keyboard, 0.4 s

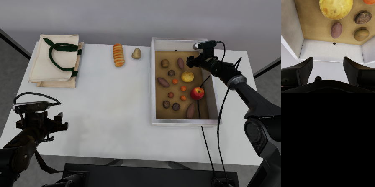R 280 612 423, -11 70 70, -99 2 -17, 64. L -323 514 106, -15 78 60, -98 -21 3, 45. Camera 758, 0 94 35, 100 0 0

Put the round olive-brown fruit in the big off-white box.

R> d94 r26 s39 k6 e10 l1
